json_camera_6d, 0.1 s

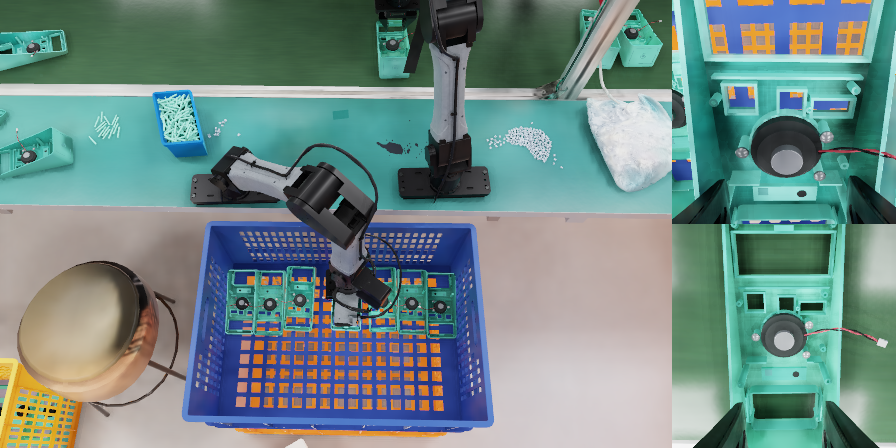R 140 -474 1259, 2 35 94, 100 -4 -1, 39. L 29 166 1317, 1 34 94, -100 0 1, 58. Camera 1057, -2 -40 -92
{"right": {"position": [0.140, -0.474, 1.259], "rotation": [-0.031, -0.936, 0.351, 0.999, -0.038, -0.012], "gripper": 0.039}, "left": {"position": [0.029, 0.166, 1.317], "rotation": [-0.003, 0.942, -0.335, -1.000, 0.001, 0.012], "gripper": 0.058}}

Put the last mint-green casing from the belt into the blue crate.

{"right": {"position": [0.140, -0.474, 1.257], "rotation": [-0.034, -0.937, 0.348, 0.999, -0.040, -0.009], "gripper": 0.038}, "left": {"position": [0.031, 0.168, 1.320], "rotation": [-0.013, 0.939, -0.343, -1.000, -0.008, 0.017], "gripper": 0.070}}
